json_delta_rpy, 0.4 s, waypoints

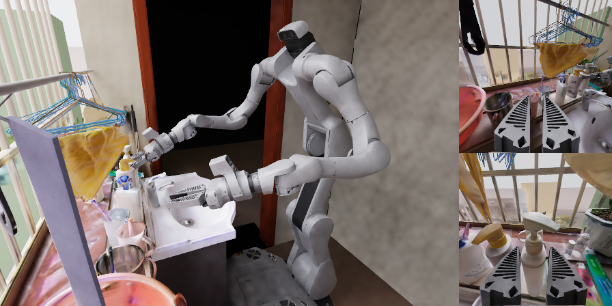R 730 -174 182, 89 16 -43, 17 -99 -2, 77. L 575 268 238, 87 -41 -28, -43 -90 0, 33. Base. Camera 633 923 620, -32 -88 -34, -94 34 0

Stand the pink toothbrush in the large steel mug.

{"right": {"position": {"x": -130.9, "y": -25.0, "z": 63.9}, "rotation": {"roll": -0.1, "pitch": -0.1, "yaw": -0.3}, "grip": 0.65}, "left": {"position": {"x": -0.2, "y": -0.1, "z": 0.2}}, "base": {"forward": -0.1, "left": 0.0, "turn_left": 0.0}}
